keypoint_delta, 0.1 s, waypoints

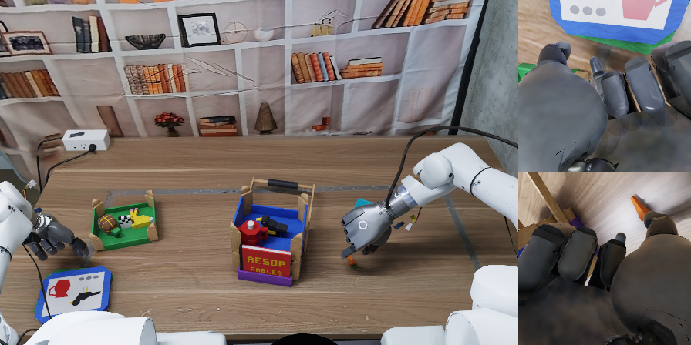R 235 905 671, -4 94 34, 99 0 11, 32, tips -61 -143 232, -59 -184 231, -28 -136 138, -7 -141 132, 7 -152 120. L -461 901 667, 58 76 -31, -65 65 38, 31, tips -65 147 221, -65 187 220, -32 148 126, -15 158 120, 5 162 111. Camera 963, -1 68 73, 100 1 0

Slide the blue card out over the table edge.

R500500499495501500504500500t500500500i500501500m500500500 L498510501498502501504496499t500501500i500499500m500500500r500500500
